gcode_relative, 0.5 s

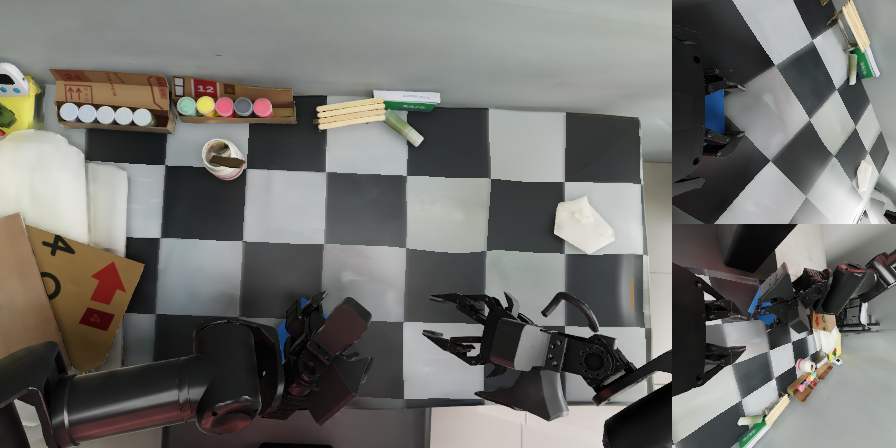R 208 -220 168, 24 72 -66, 95 -32 0, 40. L 209 -85 13, 36 -37 -85, -72 -69 0, 65. Camera 306 -57 862, 6 -4 -100, -8 -100 4

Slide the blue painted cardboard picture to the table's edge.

T1 G91 G1 X0.0 Y0.0 Z0.0 A0.0 B0.0 C0.0 S40.3
T2 G91 G1 X-14.0 Y17.6 Z-4.1 A-0.2 B0.0 C1.1 S64.4
